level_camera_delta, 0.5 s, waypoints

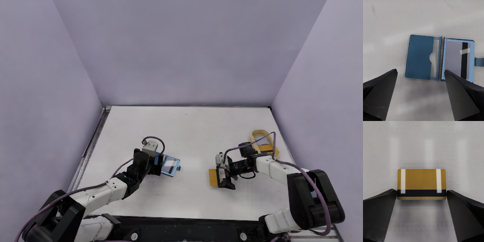R 172 810 363, -80 60 5, 2 -5 100, 85. L -156 787 428, 19 53 83, 97 5 -25, 85. Camera 857, -1 75 66, 100 1 0

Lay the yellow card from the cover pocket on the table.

R498521485491497503497 L549512488500505498506
